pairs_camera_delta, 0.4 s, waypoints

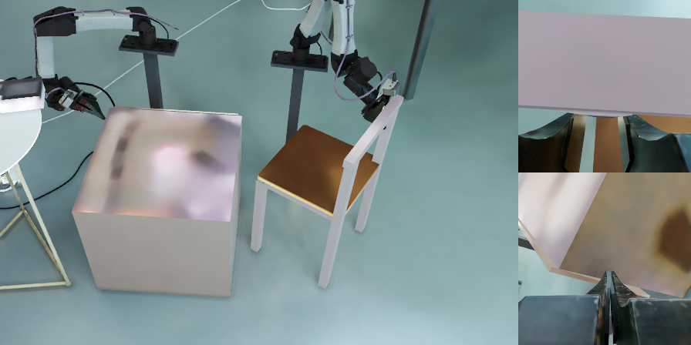R -588 -209 2055, 71 66 -23, -65 75 16, 0. L 421 -168 1833, 75 66 6, -50 62 -60, 32. Camera 1802, 4 -68 -73

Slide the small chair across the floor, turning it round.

R: position x=+0 y=+0 z=+0 | L: position x=+29 y=-39 z=-5 rotation rx=-2.4 ry=-3.3 rz=-6.8 grip=-32
